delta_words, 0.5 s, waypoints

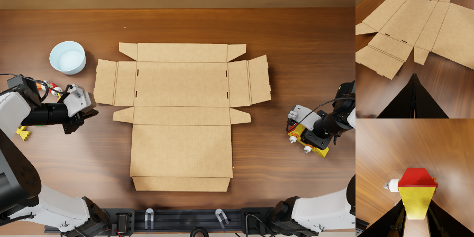R 410 758 181, 1 100 0, 60 0 80, 32. L -254 707 243, 63 73 27, 40 0 -92, 0. Camera 788, 0 95 30, 100 0 0

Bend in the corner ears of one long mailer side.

R up 36 away 2 tipaway 0 open 18 L left 1 down 1 tipaway 0
